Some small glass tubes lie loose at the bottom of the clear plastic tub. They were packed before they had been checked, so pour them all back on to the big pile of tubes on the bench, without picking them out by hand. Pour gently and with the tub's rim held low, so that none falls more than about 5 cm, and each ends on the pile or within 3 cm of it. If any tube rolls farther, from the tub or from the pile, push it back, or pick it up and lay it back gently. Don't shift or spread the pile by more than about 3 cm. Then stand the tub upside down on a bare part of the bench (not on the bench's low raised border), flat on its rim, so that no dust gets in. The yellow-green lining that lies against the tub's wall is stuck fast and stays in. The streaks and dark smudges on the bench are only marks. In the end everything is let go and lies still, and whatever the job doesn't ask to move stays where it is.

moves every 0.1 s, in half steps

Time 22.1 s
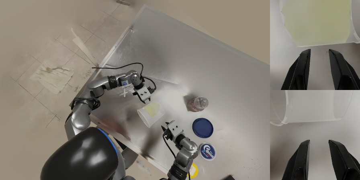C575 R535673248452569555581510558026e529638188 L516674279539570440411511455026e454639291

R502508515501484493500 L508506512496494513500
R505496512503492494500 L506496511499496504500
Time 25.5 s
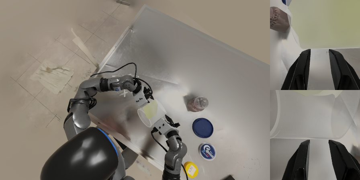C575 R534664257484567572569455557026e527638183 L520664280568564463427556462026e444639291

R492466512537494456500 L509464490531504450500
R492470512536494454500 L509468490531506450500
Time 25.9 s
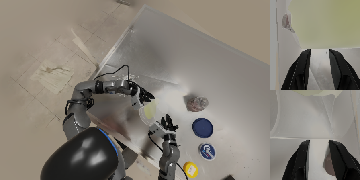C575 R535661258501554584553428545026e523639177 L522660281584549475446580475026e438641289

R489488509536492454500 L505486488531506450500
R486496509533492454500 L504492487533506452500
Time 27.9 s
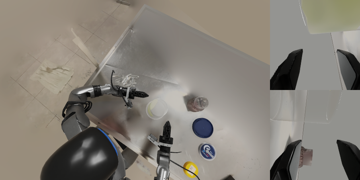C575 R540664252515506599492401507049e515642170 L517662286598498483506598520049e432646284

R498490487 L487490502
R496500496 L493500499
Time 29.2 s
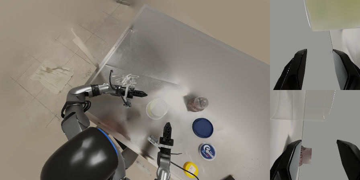C575 R540662250515505599493400506049e515641169 L515661287599499483504598518036e430645284

L490512520498488541482
L487514529497484554500
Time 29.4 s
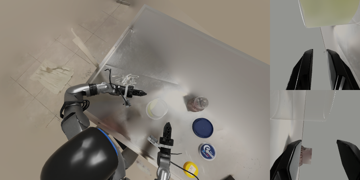C575 R540663250515505599493400506049e515641169 L513663290598515488487597518019e427642285

L478516542496482564500
L474520547495480565500
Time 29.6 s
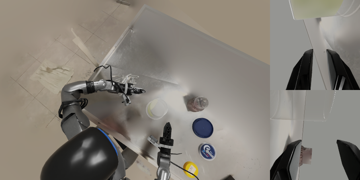C575 R540663250515505599493400506049e515641169 L512664292595530492471594517019e426638287

L466520558495480565500
L460522566495478565500
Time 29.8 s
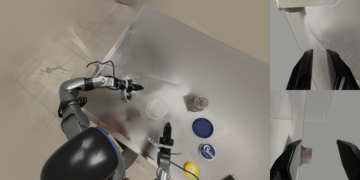C575 R540663250515505599493400506049e515641169 L508666299585553499447584513019e426633289

L446524575495478568500
L438528578497478570500
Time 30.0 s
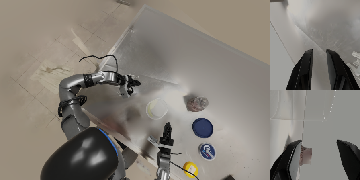C575 R540663250515505599494400506049e515641169 L504668306572569504431572509019e428630291

L421530579495480571500
L409530583495480571500
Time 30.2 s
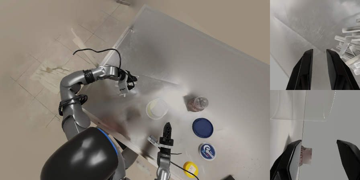C575 R540663250515505599494400506049e515641169 L497670313555583507417555504019e430628293

L391528582497480572500
L381526578497478572500
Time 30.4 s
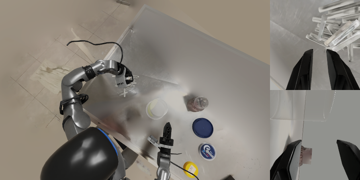C575 R540663250515505599494400506049e515641169 L488672320536593509407536498019e432626294

L374522562496482567500
L375516552499482561500
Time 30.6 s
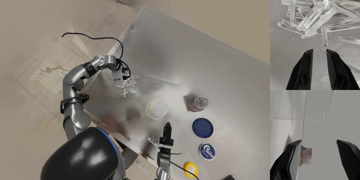C575 R540663250515505599494400506049e515641169 L478674325516598509402517493019e434625294

L396510535500488545500
L416502527502490534500
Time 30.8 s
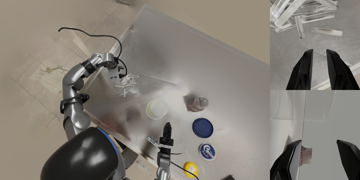C575 R540663250515505599494400506049e515641169 L469675328503600509401504489019e434624294

L451498515501494520500
L478498510502498510500
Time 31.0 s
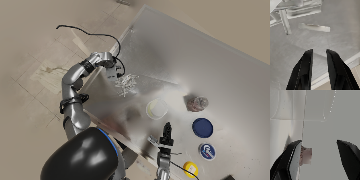C575 R540663250515505599494400506049e515641169 L466675328498600509401499488019e433624294

L490496508
L495496506
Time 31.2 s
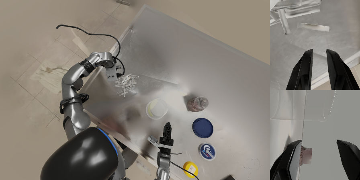C575 R540663250515505599494400506049e515641169 L466675328498600509401499488019e433624294

L495496506
L496496507
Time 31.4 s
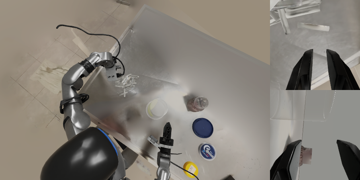C575 R540663250515505599494400506049e515641169 L466675329498600509401499489019e433623294

L496498504
L497500503
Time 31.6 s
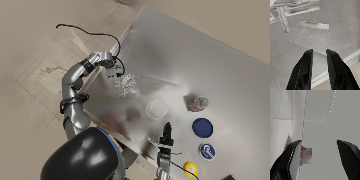C575 R540663250515505599494400506049e515641169 L465675329497599510401499488019e434623294

hold
hold
